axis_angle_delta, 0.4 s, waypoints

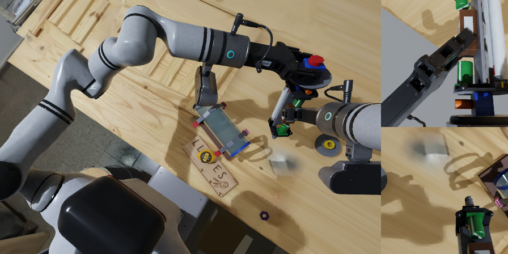R 443 -195 297, 27 23 -93, -55 83 4, 29. L 495 -152 394, 45 -85 -29, 75 53 -40, 45. Camera 228 -95 763, 11 19 -97, 54 -84 -10

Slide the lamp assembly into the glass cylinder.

right position: 0.0 0.0 0.0; gripper: 0.0
left position: 0.6 -1.1 -0.4; rotation: 0.72 -0.68 0.17 0.2; gripper: 4.5
